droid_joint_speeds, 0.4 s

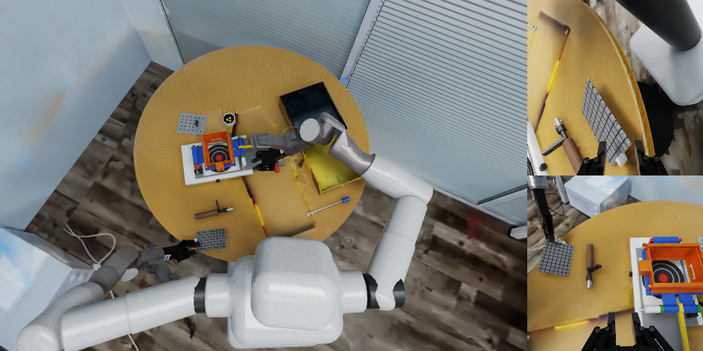R joints 82 31 -77 -91 45 38 58, 401 70 243, -12 70 -71, 99 16 -1, 18. L joints -35 114 96 -118 41 -38 15, 146 304 45, 21 -68 -70, -65 44 -62, 33. Camera 38 52 1227, 31 -1 -95, -2 -100 0

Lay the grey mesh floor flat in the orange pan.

[0.00, 0.00, 0.00, 0.00, 0.00, 0.00, 0.00, 0.75, 0.01, -0.09, 0.02, 0.00, -0.03, 0.09, -0.05, 0.54]
